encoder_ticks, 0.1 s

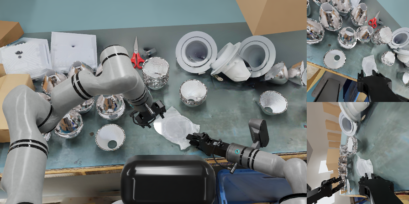R joints -10 104 -93 -103 -94 -59 202, 330 -117 23, 51 72 -46, -27 -37 -89, 20. L joints -79 -93 106 87 110 102 -286, 351 3 122, 17 -23 -96, 50 -81 29, 43. Camera -82 12 879, 55 -1 -84, -2 -100 0
1935,3235,991,871,975,1376,4343,20,1154,987,3252,3041,3295,3207,-1205,43

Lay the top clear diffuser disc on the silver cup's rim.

1949,3245,983,871,957,1384,4359,19,1109,938,3289,2903,3323,3184,-1188,55
